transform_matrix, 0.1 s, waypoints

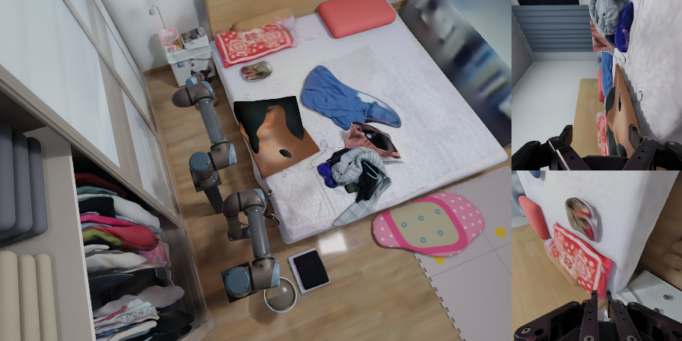R -277 -1215 235, -57 -66 -49, 65 0 -76, 15. L -368 -148 160, -68 -73 0, 1 -1 -100, 83. Camera -74 370 1977, -13 -36 -93, -94 34 0
right matrix: -0.499 0.650 -0.574 -0.277 0.753 -0.003 -0.658 -1.215 -0.430 -0.760 -0.487 0.235; gripper: 0.015
left matrix: -0.733 0.011 -0.681 -0.368 0.681 -0.011 -0.733 -0.148 -0.016 -1.000 0.001 0.160; gripper: 0.083

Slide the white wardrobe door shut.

right matrix: -0.553 0.801 -0.230 -0.143 0.557 0.149 -0.817 -1.285 -0.620 -0.580 -0.528 0.295; gripper: 0.013
left matrix: -0.732 0.009 -0.681 -0.369 0.681 -0.017 -0.732 -0.145 -0.018 -1.000 0.006 0.161
